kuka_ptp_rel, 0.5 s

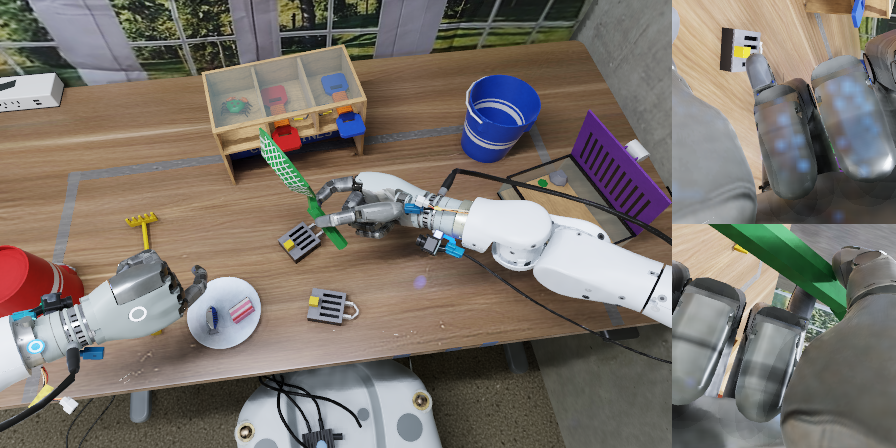R joints -26 -68 -61 -112 56 5 9, 468 -13 207, -30 94 -18, -84 -17 51, 15, tips -53 -149 231, -51 -173 232, -23 -143 136, -2 -144 133, 17 -150 125. L joints 95 83 -14 -118 96 -14 35, 430 212 148, 80 -4 -59, 19 -93 33, 45, tips -82 136 221, -82 191 222, -45 148 126, -24 151 123, -4 157 116. Camera 158 3 772, 46 -6 -89, -15 -99 -1

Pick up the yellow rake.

R: PTP_REL {A1 -5.62, A2 -4.01, A3 3.91, A4 -6.67, A5 -18.79, A6 1.27, A7 -12.61}
R: GRIP(0.0)
L: PTP_REL {A1 -8.49, A2 -1.64, A3 5.18, A4 2.96, A5 4.53, A6 -7.77, A7 1.24}
L: GRIP(47.2)
